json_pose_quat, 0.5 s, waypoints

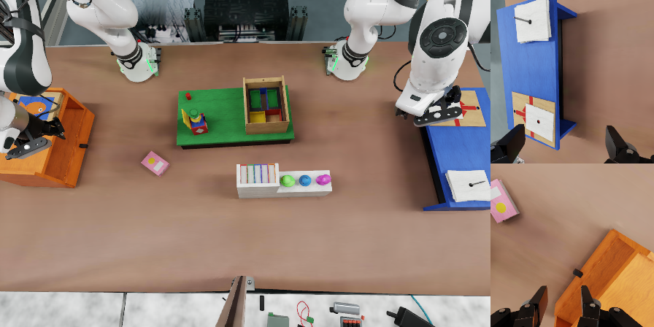R 519 -608 314, -13 -13 -98, 53 -85 4, 42. L 466 562 381, -4 48 -87, 1 -87 -48, 89. Camera 853 32 1049, -32 -1 -95, 0 100 -1
{"right": {"position": [0.519, -0.608, 0.314], "rotation": [0.045, 0.958, 0.273, -0.082], "gripper": 0.042}, "left": {"position": [0.466, 0.562, 0.381], "rotation": [0.250, -0.968, -0.009, 0.021], "gripper": 0.089}}

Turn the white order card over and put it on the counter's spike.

{"right": {"position": [0.452, -0.657, 0.158], "rotation": [0.103, 0.788, 0.596, -0.115]}, "left": {"position": [0.346, 0.649, 0.268], "rotation": [0.498, -0.867, -0.004, 0.004]}}
